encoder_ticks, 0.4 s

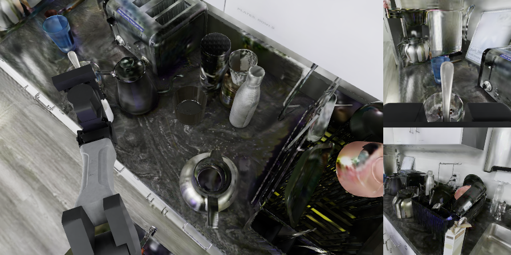R joints 58 115 84 25 -7 -1, 305 528 152, 42 90 -11, 91 -42 0, 12. Camera 152 5 782, 34 27 -90, 63 -78 1
2708,3357,3007,2328,1966,2040,12

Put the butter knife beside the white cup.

2707,3357,2956,2354,1969,2038,0
